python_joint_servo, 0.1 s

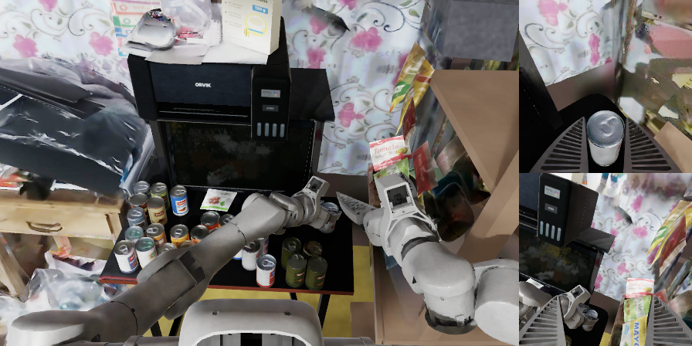R joints -132 -68 81 -168 112 -40 -55, 434 -237 436, 93 5 -36, 16 -94 29, 119. L joints 25 -9 49 -51 -28 36 2, 695 -231 87, 60 -51 -62, -65 -76 0, 54. Camera -180 -1 1040, 73 -1 -68, 0 -100 2
right.servo_j([-2.312, -1.181, 1.410, -2.933, 1.951, -0.697, -0.968])
right.gripper.move(0.119)
left.servo_j([0.442, -0.152, 0.852, -0.882, -0.493, 0.633, 0.030])
left.gripper.move(0.054)

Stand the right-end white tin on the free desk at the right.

left.servo_j([0.439, -0.158, 0.853, -0.861, -0.490, 0.621, 0.025])
left.gripper.move(0.048)
